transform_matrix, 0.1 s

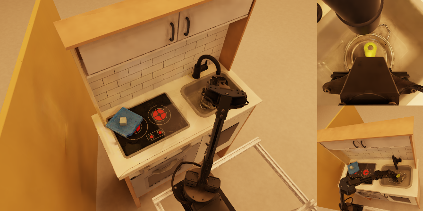R 300 -286 53, 22 -22 -95, -69 -72 1, 17. Camera -103 195 844, 49 -26 -83, -47 -88 0
matrix: 0.687 -0.693 0.217 0.300 -0.658 -0.721 -0.217 -0.286 0.307 0.006 -0.952 0.053; gripper: 0.017

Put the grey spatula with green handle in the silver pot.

matrix: 0.682 -0.693 0.234 0.306 -0.655 -0.721 -0.224 -0.289 0.324 0.000 -0.946 0.051; gripper: 0.004
